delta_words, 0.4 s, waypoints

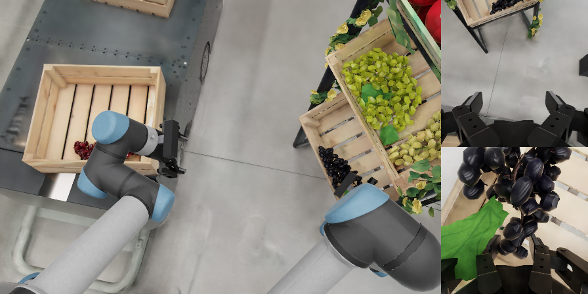R 509 1290 319, 36 88 31, 54 -47 70, 40. L -106 992 355, 50 86 7, -1 9 -100, 85. Camera 1788, 0 93 36, 100 0 0

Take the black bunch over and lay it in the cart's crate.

R left 37 up 57 near 13 tipaway 3 ccw 2 tipleft 1 close 37 L right 0 open 1
